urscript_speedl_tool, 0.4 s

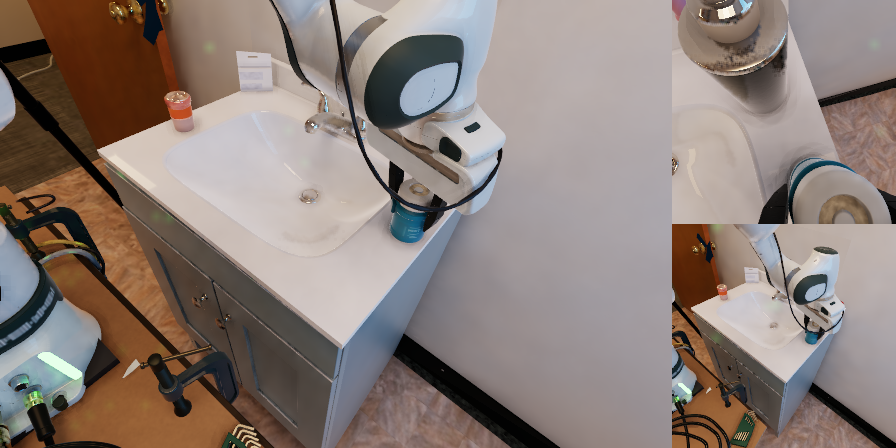R 150 387 420, 10 99 9, 61 1 -79, 63. Camera 432, 5 71 70, 100 -7 0

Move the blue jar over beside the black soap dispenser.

speedl(in_tool([0.000, 0.000, 0.000, 0.00, 0.00, 0.00]), a=5)
rq_move(167)
